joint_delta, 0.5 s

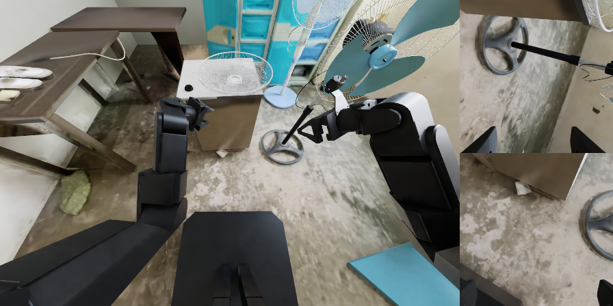R joints -15 42 12 -126 -50 -7 84, 490 -229 182, 52 31 -79, 50 -87 -1, 80. L joints 22 -1 -6 102 49 55 -73, 606 104 113, 54 -59 -60, 40 -45 80, 50. Torso joints 140. Base. Camera 220 24 486, 50 -1 -87, -1 -100 0

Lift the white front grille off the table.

R500500500500500500500499 L500500500500500500500499 B523507501
